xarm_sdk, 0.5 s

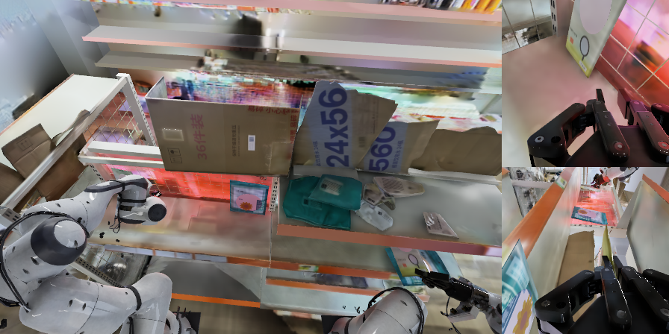R 216 -640 141, 44 90 -4, -5 7 100, 8. L 545 580 118, 59 49 -65, 72 -67 15, 25. Camera -94 75 1138, 65 -1 -76, 2 -100 3
right.set_servo_cartesian([216.1, -640.0, 141.3, 92.3, 4.4, 154.0])
right.set_gripper_position(80)
left.set_servo_cartesian([545.3, 579.5, 118.3, 166.9, -48.5, 57.0])
left.set_gripper_position(238)

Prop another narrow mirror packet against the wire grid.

right.set_servo_cartesian([252.5, -521.3, 175.9, 88.9, 12.0, 152.2])
right.set_gripper_position(3)
left.set_servo_cartesian([537.6, 493.8, 116.1, 155.1, -20.4, 67.0])
left.set_gripper_position(236)
